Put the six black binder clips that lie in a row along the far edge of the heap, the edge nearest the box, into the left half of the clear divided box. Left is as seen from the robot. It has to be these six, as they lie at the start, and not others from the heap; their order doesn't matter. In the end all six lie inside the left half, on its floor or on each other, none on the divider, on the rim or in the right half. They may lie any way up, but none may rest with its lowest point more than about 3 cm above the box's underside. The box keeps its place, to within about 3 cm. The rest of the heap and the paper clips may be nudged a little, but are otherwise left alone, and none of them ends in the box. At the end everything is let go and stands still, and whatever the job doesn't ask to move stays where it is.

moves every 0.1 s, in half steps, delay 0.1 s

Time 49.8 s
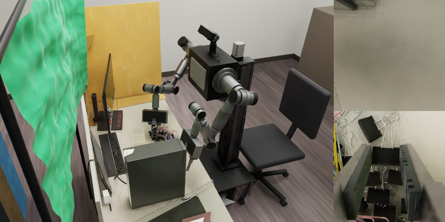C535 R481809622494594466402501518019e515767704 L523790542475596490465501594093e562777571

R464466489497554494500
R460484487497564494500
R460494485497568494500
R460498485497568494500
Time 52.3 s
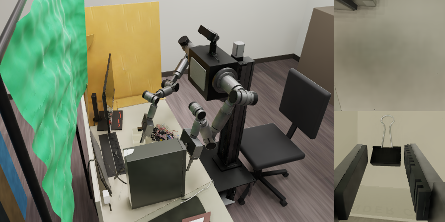C535 R460817615468593481484514598027e515755692 L523790542475596490465501594093e562777571

hold
hold
hold
R500486500
R500472500
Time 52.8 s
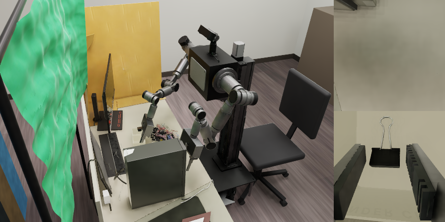C535 R459816615468593482484514598027e514755692 L523790542475596490465501594093e562777571

R500456500
R500444500
R501458499
R503476497
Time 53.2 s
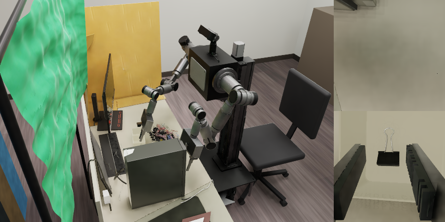C535 R459807615467593482484514598027e513753691 L523790542475596490465501594093e562777571

R533490500507492501500
R564498504511486502500
R584508504511484502500
R595518503514482502500
